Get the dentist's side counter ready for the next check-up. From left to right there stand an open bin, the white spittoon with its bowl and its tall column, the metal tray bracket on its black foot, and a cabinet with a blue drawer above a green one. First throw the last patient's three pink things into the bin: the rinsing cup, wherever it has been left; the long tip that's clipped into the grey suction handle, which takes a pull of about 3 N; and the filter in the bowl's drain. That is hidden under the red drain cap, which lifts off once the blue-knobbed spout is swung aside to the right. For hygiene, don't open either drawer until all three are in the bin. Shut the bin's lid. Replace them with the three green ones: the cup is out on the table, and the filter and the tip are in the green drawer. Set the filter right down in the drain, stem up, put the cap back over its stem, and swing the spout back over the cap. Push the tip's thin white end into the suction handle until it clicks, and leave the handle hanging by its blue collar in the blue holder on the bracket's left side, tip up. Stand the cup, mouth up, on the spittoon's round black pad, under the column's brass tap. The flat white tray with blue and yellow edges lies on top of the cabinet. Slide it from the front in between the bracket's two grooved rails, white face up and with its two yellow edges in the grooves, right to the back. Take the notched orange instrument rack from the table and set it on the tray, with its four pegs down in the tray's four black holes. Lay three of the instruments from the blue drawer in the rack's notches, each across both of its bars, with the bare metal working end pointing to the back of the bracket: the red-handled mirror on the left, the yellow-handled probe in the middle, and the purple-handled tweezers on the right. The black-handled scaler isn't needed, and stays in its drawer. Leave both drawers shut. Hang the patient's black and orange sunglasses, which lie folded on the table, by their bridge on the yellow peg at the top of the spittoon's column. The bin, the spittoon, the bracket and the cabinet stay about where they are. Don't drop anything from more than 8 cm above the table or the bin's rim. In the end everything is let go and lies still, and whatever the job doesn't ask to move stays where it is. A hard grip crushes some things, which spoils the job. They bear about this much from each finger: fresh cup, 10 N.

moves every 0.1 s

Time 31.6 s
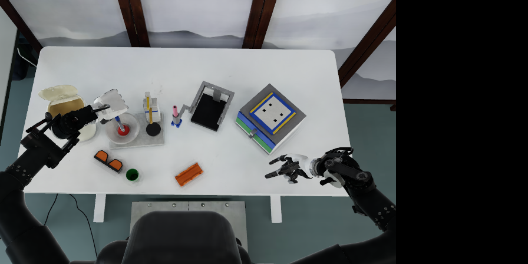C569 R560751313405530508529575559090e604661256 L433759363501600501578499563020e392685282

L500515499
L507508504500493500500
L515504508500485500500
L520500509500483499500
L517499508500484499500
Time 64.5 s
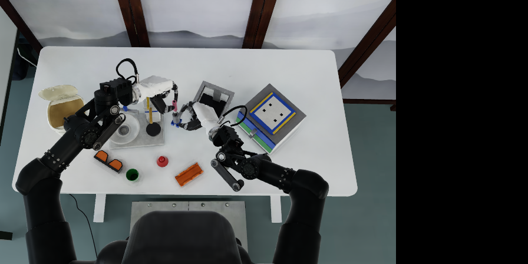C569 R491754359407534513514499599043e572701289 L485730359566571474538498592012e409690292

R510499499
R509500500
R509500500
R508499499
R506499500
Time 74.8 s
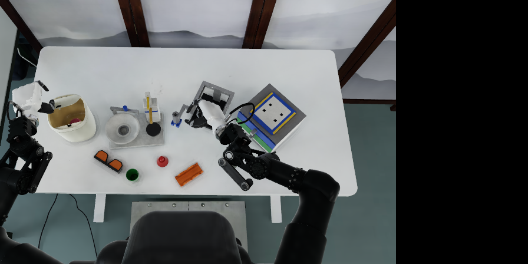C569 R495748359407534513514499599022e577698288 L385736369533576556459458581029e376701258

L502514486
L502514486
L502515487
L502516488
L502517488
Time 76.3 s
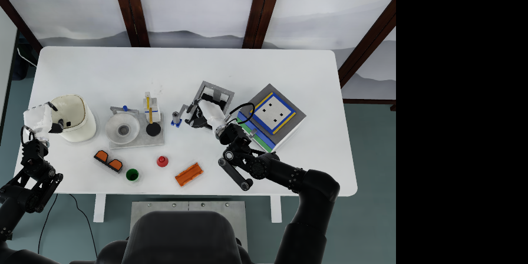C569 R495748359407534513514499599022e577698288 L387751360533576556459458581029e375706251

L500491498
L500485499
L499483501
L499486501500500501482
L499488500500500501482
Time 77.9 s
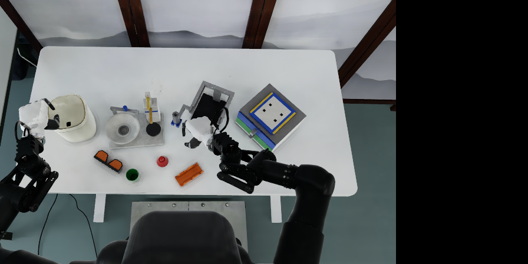C569 R494767342435573481467495594022e572693291 L387744360533576556459458581015e374702250

R523542468509467462500e483484509
R537538476510467459500e482483508
R550530487510469457500e482483508
R558519500511471457500e482483507
R562507511513473458500e482482505
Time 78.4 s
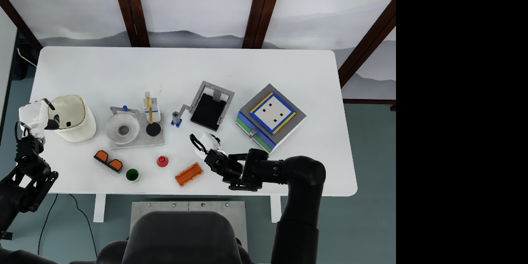C569 R520784335520597483428526564022e564685295 L387744360533576556459458581015e374702250

R559494519513475460500e483483504
R552483525513478464500e484484503
R544478527513482469500e486486502
R532476524511485474500e488489501
R521479519508489481500e491492501
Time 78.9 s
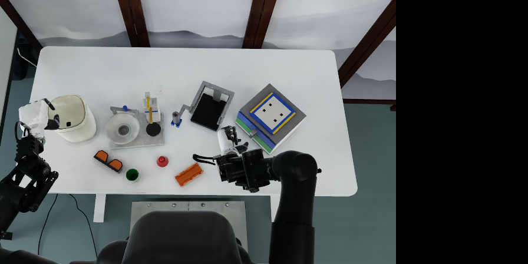C569 R545776347571569517434556549022e557678296 L387744360533576556459458581015e374702250

R511487511505494490500e494495500
R503495504502497496500e497498500
hold
R499501499
R499501499
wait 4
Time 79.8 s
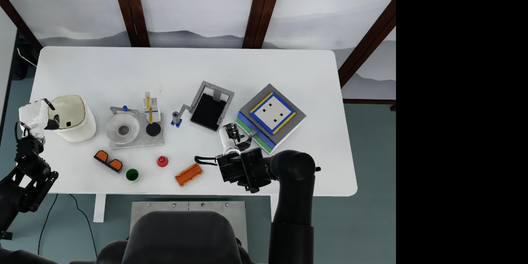C569 R547774349574563522435559548022e556677296 L387744360533576556459458581015e374702250

R503502500500500500518
R506504501500500500518
R508505502500501501510
R509505503
R509505504
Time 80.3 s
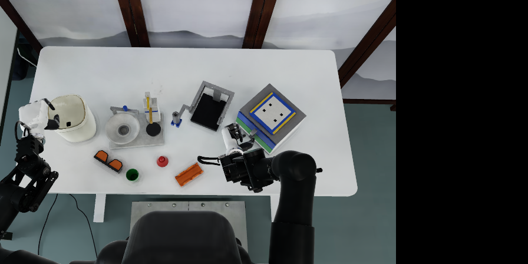C569 R550776349574564522435559548033e557678296 L387744360533576556459458581015e374702250

R510506504e512508498
R507504503e512507498
R508503500
R503501500500501500464
R501500501500500500464
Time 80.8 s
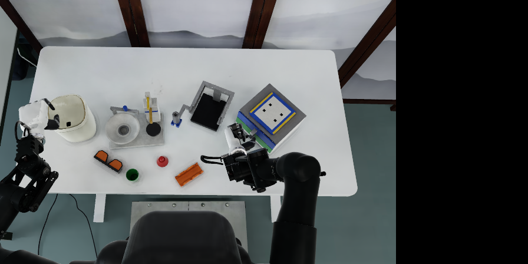C569 R552777350574563522435559548016e560680296 L387744360533576556459458581015e374702250

R500500501500500500488
R500500501500500500488
R500500501500500500488
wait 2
R496500497
R491500493
R488500490
R489500490
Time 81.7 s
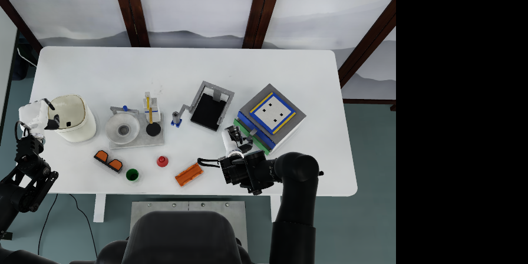C569 R549777347574563522435559548016e559681296 L387744360533576556459458581015e374702250

R489500490e504506499
R489500490e506507499
R490500491
R490500491
R489500491
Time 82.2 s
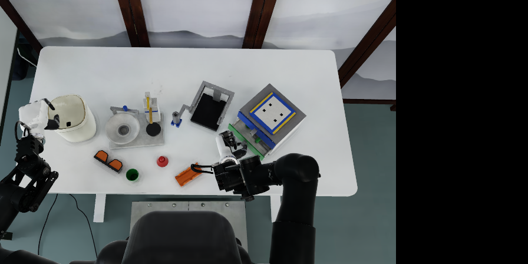C569 R544777342574563522435559548016e560683296 L387744360533576556459458581015e374702250

R488500490
R488500490e502508499
R489500491e503509499
R490500491
R489500491
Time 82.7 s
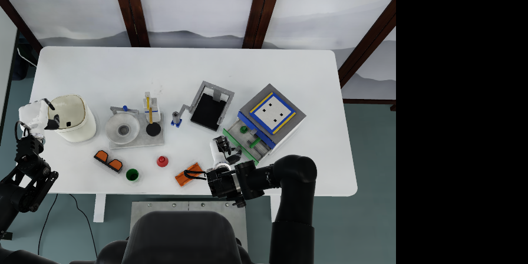C569 R538777337574563522435559548016e560686296 L387744360533576556459458581015e374702250

R488500490
R489500491
R489500491
R489500491
R489500491
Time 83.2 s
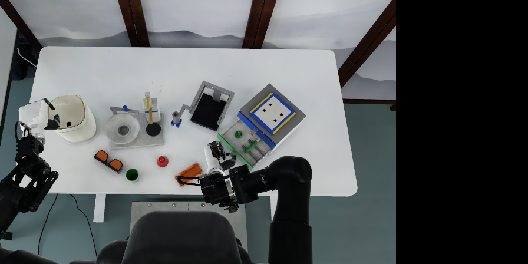C569 R534777333574563522436559548016e558689296 L387744360533576556459458581015e374702250

R490500492
R491500493
R494500496
R497500499e503504499
R498500500500500501525e504503499
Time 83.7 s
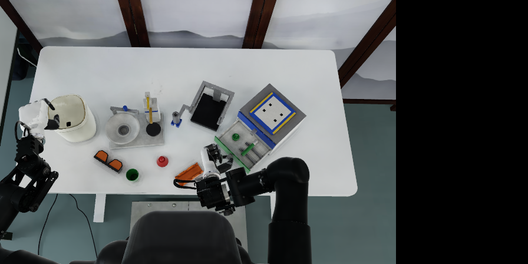C569 R531777331575563522436559548016e557691296 L387744360533576556459458581015e374702250

R499500500500500501525
R499500500500500501516
R500500500500500500505
hold
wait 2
R498498499
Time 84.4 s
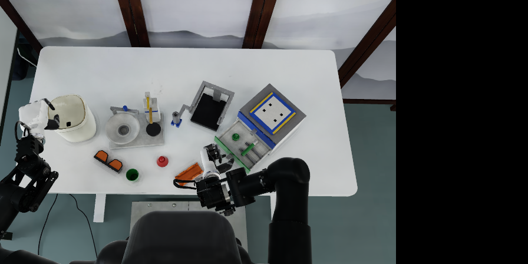C569 R531777331574563522435559548031e557691295 L387744360533576556459458581015e374702250

R495496498
R493496497
R493497497
R495498498
R495498498
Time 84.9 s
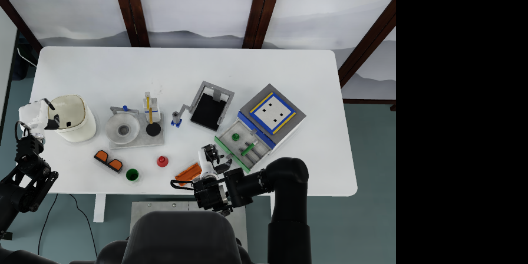C569 R529776330574563522435559548031e556691296 L387744360533576556459458581015e374702250

R495497498
R494497498
R495498498
R495498498
R496498498
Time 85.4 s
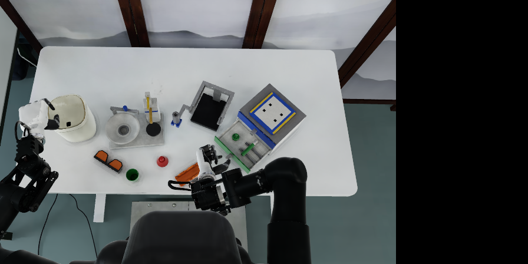C569 R527775329574563522435559548031e556691296 L387744360533576556459458581015e374702250

R496498498
R496498498
R497499499
R498495499500500500480
R499491500500500500480
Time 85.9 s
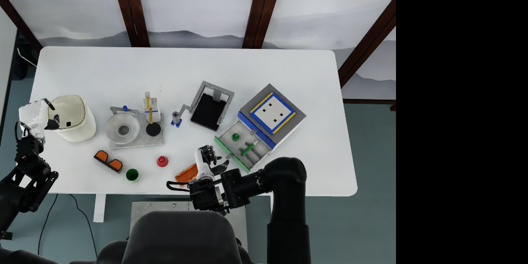C569 R526773328574563522435559548021e555691296 L387744360533576556459458581015e374702250

R499493501500500500492
R500497501
hold
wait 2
R502499501499501502500e504497500
R506499504496505507500e514491499
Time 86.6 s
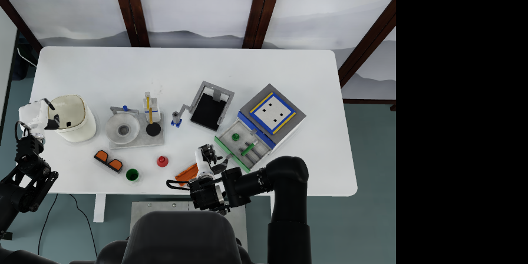C569 R526772328573566519435559548015e557688296 L387744360533576556459458581015e374702250

R510496509493509513500e525483497
R511489514492511518500e534476494
R508480518492510521500e539471490
R505472520494507522500e539471486
R502468520497504521500e536473484
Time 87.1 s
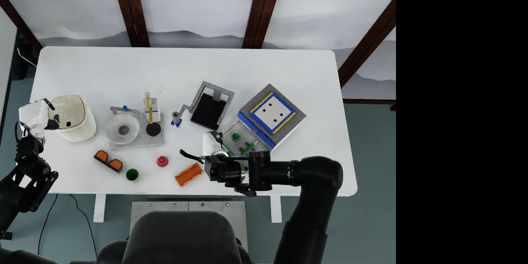C569 R527765334546589499423541550015e572678292 L387744360533576556459458581015e374702250

R500469516499501517500e529479485
R501477511500500510500e518487489
R502490505500501504500e508494495
R501497502
hold
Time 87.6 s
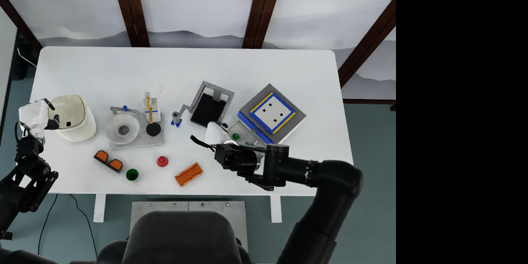C569 R527757338535594497419531550015e579673288 L387744360533576556459458581015e374702250

hold
hold
R500501502500500501500e502501499
R500504506500500505500e504504498
R500508510499500509500e507507497
R504512514498501511500e510511496
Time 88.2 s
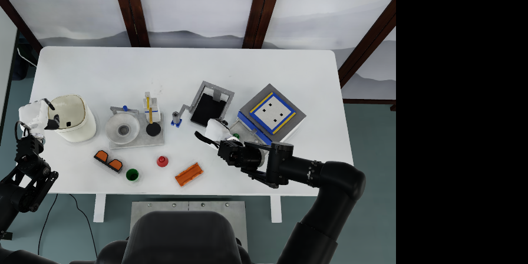C569 R526759341525597497416523549015e581674287 L387744360533576556459458581015e374702250

R508514518498501512500e511514494
R512514519499500512500e513516493
R517514517500499511500e513515492
R522514514501498510500e513514491
R525513511501497508500e512513491
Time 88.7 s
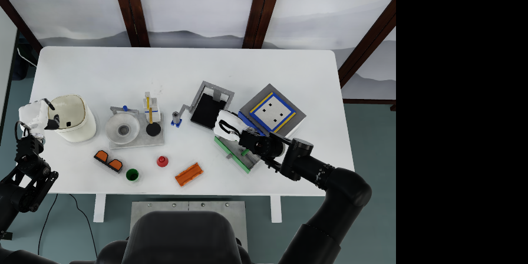C569 R531764350505600499411505545015e587681284 L387744360533576556459458581015e374702250

R525512507501497505500e511512491
R521510504501498503500e508509493
R514508500e505505496
R507505499e502502498
R502503498
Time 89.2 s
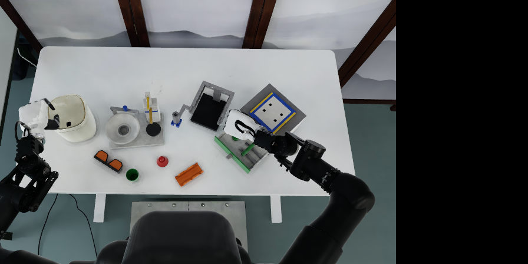C569 R538766352500600500410500543015e590684282 L387744360533576556459458581015e374702250

R501502499
hold
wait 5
R500506499500500501518
R500512499500500501518
R500512499500500500510
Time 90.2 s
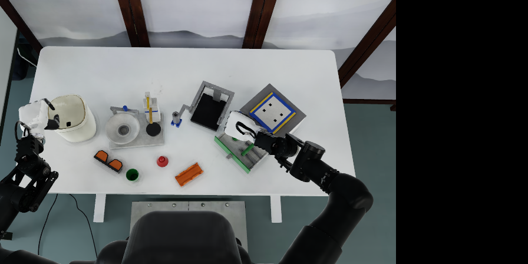C569 R539769352500600500410500543026e589686282 L387744360533576556459458581015e374702250

R499513499
R499514499
R499513498
R499511499
R499510500e493502505
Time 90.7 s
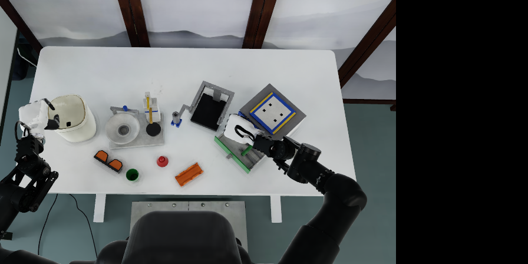C569 R539776351500600500410500543027e588689283 L387744360533576556459458581015e374702250

R499507499e494499505
R496499503
R497499503
R499500501500500500471
R499500500500500500471
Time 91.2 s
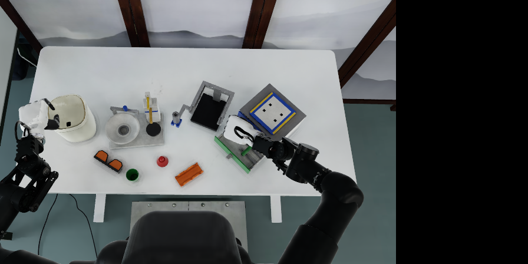C569 R539777351500600500410500543008e586689284 L387744360533576556459458581015e374702250

R499500500500500500495
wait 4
R500499500
R500493500
R500487500
R501484501
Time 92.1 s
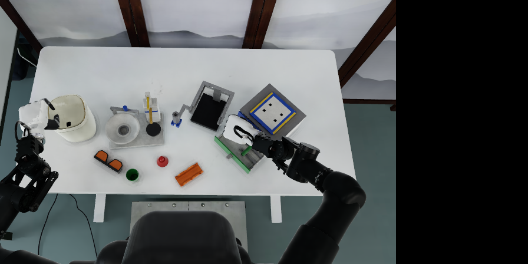C569 R538774351500600500410500543008e587687283 L387744360533576556459458581015e374702250

R501488502
R502488502
R501486501
R501483501
R501488501
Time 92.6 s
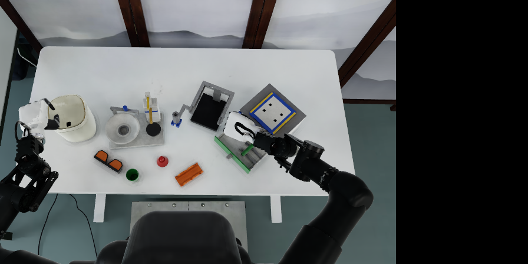C569 R538768351500600500410500543008e588683283 L387744360533576556459458581015e374702250

R501495501
R501499501
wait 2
R487497500500497501496e495499504
R455493497500490502496e481496514
R417488489500482502496e463491525
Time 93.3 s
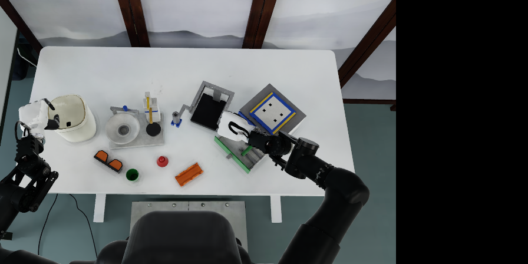C569 R528766350499600499407499536008e584681285 L387744360533576556459458581015e374702250

R394483479501476502496e449486529
R395484469502474500496e443483526
R414487467502477498496e448484518
R445492475501484498496e464488510
R477497488500493499496e483495504
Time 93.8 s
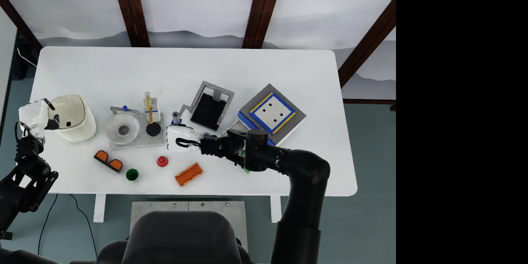C569 R490761338500600500400500503008e563676295 L387744360533576556459458581015e374702250

R494499497
hold
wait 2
R500506500
R500512500
R500517499
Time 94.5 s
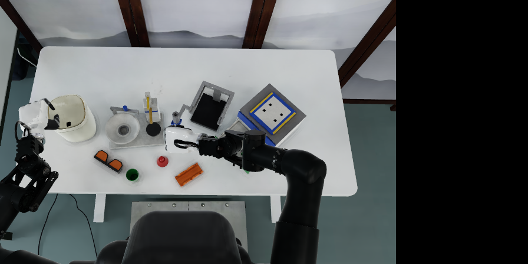C569 R489763338500600500400500503008e561677295 L387744360533576556459458581015e374702250

R500515498
R500515498
R500515499
R500517498
R500514498
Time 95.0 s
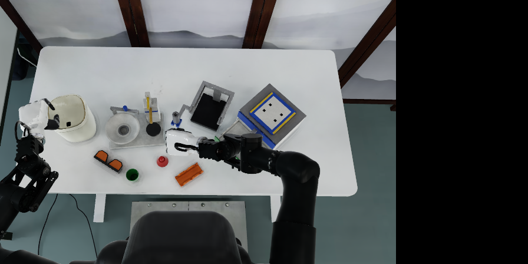C569 R489770338500600500400500503008e560682296 L387744360533576556459458581015e374702250

R500514498
R500515499
R500517498
R500514498
R500514498
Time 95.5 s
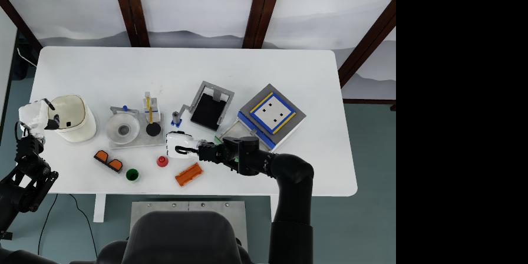C569 R489776338500600500400500503008e558687296 L387744360533576556459458581015e374702250

R500516498
R500517497499500500496e500518498
R499514497e501517497
R501512498
R501509498
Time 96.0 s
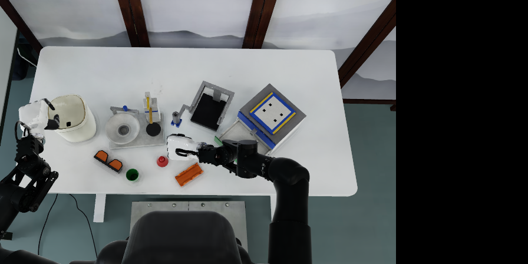C569 R489782338500600500400500503008e558693295 L387744360533576556459458581015e374702250

R500508499
R500508499
R500506498
R500504498
R500502498499499500529
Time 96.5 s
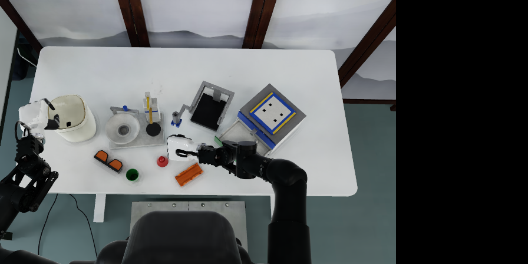C569 R489784338500600499400500503010e557695295 L387744360533576556459458581015e374702250

R500502498499499499529
R500501499500500500518
R500501500500500500505
hold
hold
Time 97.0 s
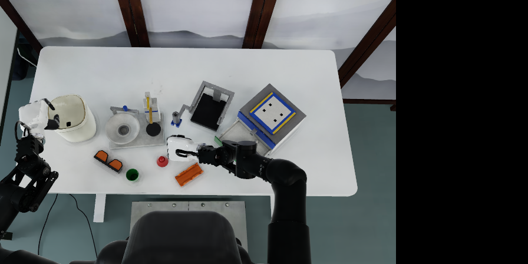C569 R489785338500600499400500502028e557695295 L387744360533576556459458581015e374702250

hold
R500494499
R500488500
R500487502
R500486503
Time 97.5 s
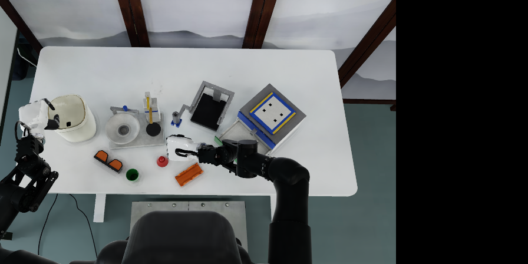C569 R489782337500600498400501502028e558692295 L387744360533576556459458581015e374702250

R500484502
R501485503
R501487503501500500482
R501488502501500500482
R500491502500501500491e506498499
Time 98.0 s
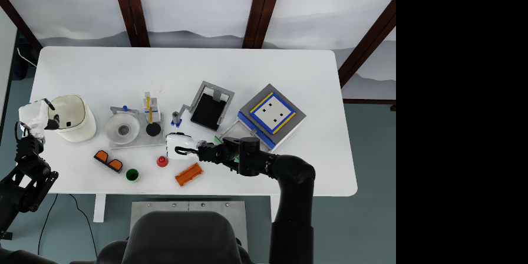C569 R488775337500600499400500502014e560688295 L387744360533576556459458581015e374702250

R500495503e504501499
R503501500
R502501500
hold
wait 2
R504500501500502500500e504501499
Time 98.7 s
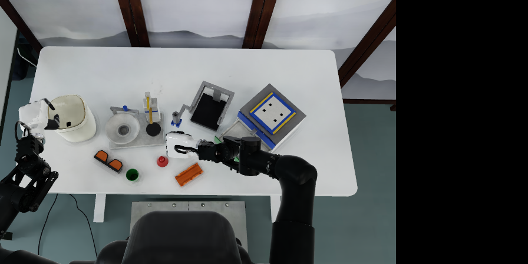C569 R489775337500600499400500503014e562688295 L387744360533576556459458581015e374702250

R514500502499508502500e515502496
R528499503497515503500e528503492
R544498503496521503500e540503486
R556495503496526503500e549503480
R566492501497528502500e553502473
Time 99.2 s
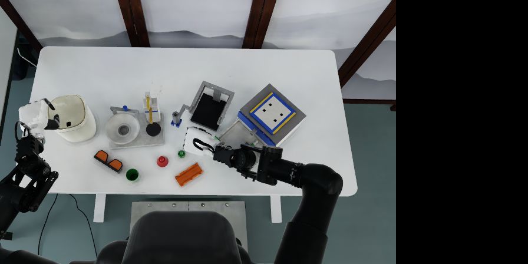C569 R506772339494600496406496535014e578689289 L387744360533576556459458581015e374702250

R573490497498528500500e552499467
R575488494499527497500e548497463
R571485491501524496500e541495463
R563485489501520495500e533493465
R550487489501515495500e524493472
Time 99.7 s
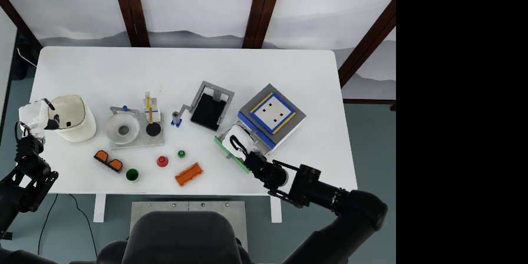C569 R539764336498600499428499570014e598688273 L387744360533576556459458581015e374702250

R531492492501508497500e514495482
R513497496500503499500e506497492
R503499500
hold
hold
hold
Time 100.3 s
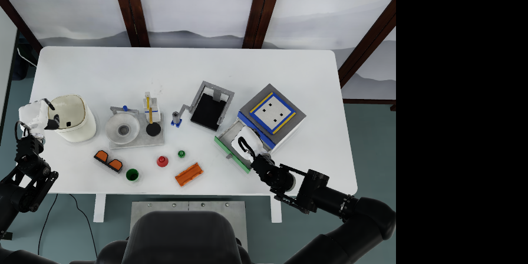C569 R544763335500600499432501573014e601687269 L387744360533576556459458581015e374702250

R499505500500501500518
R499511501500501500518
R500516500500500500510
R499516499
R499516499499501500500
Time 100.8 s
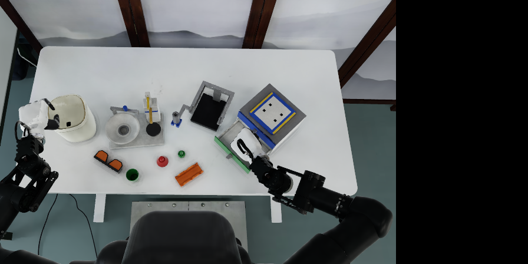C569 R544769335500600500433500574024e600690270 L387744360533576556459458581015e374702250

R499516499
R499516499
R499515499500501501500
R499514500
R499511499
